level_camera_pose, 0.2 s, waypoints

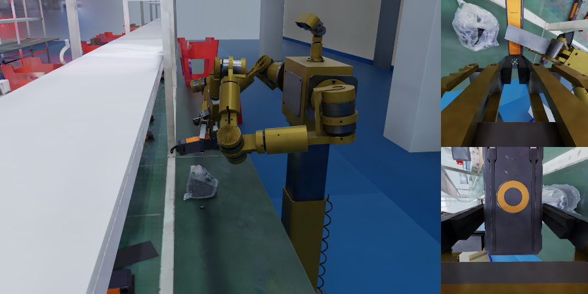R -80 551 1519, -8 57 -82, -6 82 57, 85. L -32 488 1509, -6 82 57, -26 -57 78, 10. Camera 760, 0 34 94, 100 0 0
R480638630492557418494582557085 L492622627494582557474443578010

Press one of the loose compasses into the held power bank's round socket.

R480638630491557418494582557066 L492622627494582557474443578019
